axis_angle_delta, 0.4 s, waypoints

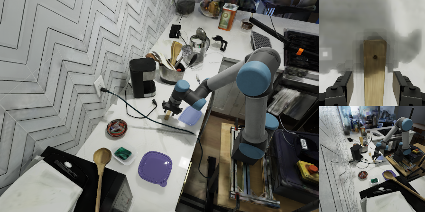R 540 5 40, 22 -1 -97, 97 3 22, 41. Camera 314 770 1093, 23 -59 -78, -93 -37 1

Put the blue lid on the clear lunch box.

position: -8.1 -6.2 2.2; rotation: 0.11 0.66 -0.74 19.1; gripper: 2.5
